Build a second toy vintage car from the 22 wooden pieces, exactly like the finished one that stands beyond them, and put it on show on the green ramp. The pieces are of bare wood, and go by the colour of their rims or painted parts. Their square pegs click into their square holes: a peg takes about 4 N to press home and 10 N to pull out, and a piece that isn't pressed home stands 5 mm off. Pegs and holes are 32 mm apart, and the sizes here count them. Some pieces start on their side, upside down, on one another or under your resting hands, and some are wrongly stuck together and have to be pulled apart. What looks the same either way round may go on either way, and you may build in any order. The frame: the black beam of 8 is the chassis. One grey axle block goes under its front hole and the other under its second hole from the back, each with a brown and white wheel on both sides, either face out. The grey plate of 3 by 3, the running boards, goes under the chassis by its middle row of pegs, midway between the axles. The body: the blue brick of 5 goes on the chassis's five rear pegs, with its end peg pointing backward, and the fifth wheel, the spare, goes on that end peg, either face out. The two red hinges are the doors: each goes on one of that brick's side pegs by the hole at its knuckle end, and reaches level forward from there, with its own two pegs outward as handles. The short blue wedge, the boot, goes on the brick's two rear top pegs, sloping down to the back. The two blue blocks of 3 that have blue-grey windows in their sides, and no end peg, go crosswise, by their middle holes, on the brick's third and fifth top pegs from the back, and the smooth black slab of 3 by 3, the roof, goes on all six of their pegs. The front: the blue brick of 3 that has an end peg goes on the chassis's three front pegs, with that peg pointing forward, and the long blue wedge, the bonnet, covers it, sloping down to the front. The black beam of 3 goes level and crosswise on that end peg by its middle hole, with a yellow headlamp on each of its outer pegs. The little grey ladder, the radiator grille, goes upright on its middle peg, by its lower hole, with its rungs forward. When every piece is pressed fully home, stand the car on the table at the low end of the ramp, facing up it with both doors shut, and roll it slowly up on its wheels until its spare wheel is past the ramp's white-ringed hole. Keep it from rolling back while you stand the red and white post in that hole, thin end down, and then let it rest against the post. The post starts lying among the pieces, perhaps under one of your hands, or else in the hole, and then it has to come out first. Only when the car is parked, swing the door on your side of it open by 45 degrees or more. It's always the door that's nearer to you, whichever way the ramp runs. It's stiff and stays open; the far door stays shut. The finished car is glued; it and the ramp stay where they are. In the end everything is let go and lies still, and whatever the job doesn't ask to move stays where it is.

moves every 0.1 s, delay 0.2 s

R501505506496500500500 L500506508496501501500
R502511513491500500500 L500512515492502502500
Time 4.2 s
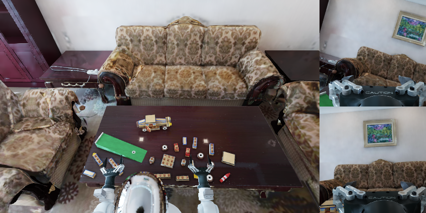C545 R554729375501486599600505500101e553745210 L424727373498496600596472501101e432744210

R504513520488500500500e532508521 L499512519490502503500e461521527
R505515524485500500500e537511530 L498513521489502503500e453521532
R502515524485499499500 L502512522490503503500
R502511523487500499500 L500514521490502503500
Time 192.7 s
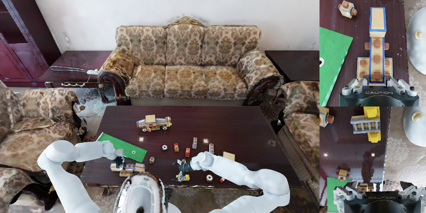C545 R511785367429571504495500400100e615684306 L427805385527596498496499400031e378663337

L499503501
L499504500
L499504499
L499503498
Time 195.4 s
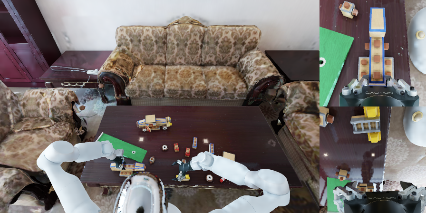C545 R511785367429571504495500400100e615684306 L426805386528596499495501400031e377663337

L500504500
L500504500
L500505500
L500503499
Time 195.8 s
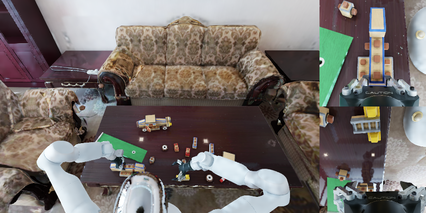C545 R511785367429571504495500400100e615684306 L426806386528596499495501400031e377663337

hold
hold
hold
L499503500
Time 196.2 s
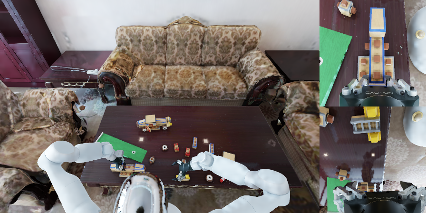C545 R511785367429571504495500400100e615684306 L426807385528596499495500400031e378664337

L498505498499500501490
L498504498
L498505498
L497507497
L497508497
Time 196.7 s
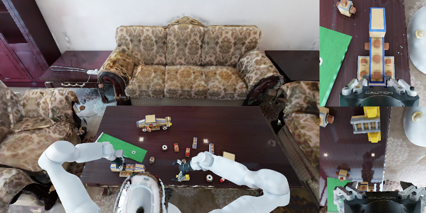C545 R511785367429571504495500400100e615684306 L426807385527596499495500400031e378664338

L496509496499499501490
L497507496
L500500500500500500490
L500500500
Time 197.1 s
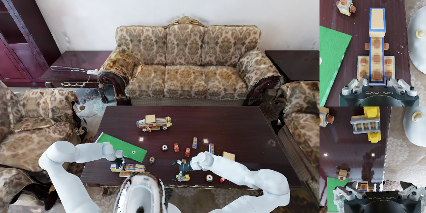C545 R511785367429571504495500400100e615684306 L426808385528596499495500400031e378665338

L500497501
L500497501
hold
hold
